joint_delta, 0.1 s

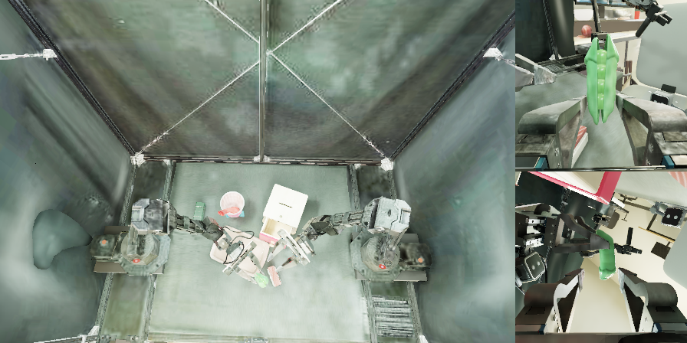R joints -18 14 49 -64 -74 1, -63 -52 164, -67 74 -4, -67 -63 -39, 41. L joints 8 22 40 56 -70 -22, -105 2 139, -68 -73 -7, -73 68 -1, 31. Camera -221 -1 1237, 44 1 -90, 3 -100 0

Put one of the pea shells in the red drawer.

R515510488505490486499 L505522500499469513488
